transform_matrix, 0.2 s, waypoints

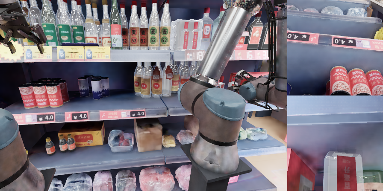R 356 -721 -236, 89 -17 -43, 19 98 0, 66. L 338 322 4, 48 1 -88, 1 100 2, 88. Camera -330 35 30, 91 -24 -33, -25 -97 0
right matrix: -0.421 0.186 0.888 0.356 0.082 0.983 -0.167 -0.721 -0.903 0.002 -0.429 -0.236; gripper: 0.066
left matrix: -0.878 0.009 0.479 0.338 0.016 1.000 0.011 0.322 -0.479 0.017 -0.878 0.004; gripper: 0.088

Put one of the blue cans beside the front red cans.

right matrix: -0.420 0.187 0.888 0.307 0.082 0.982 -0.168 -0.718 -0.904 0.002 -0.428 -0.218; gripper: 0.088
left matrix: -0.852 0.043 0.521 0.316 0.044 0.999 -0.011 0.268 -0.521 0.013 -0.853 -0.085
